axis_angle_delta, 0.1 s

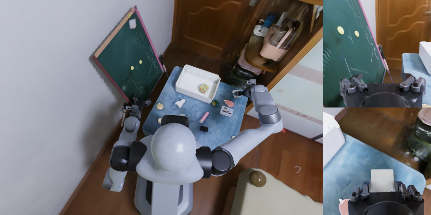R 655 -535 43, 50 9 -86, 18 -98 0, 53. L 539 202 125, 95 -16 -28, -16 -99 0, 90. Camera -164 29 1289, 46 3 -89, 7 -100 1

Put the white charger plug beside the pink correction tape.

right position: 0.1 -0.1 -1.9; rotation: -0.10 -0.05 -0.99 0.5; gripper: 1.8
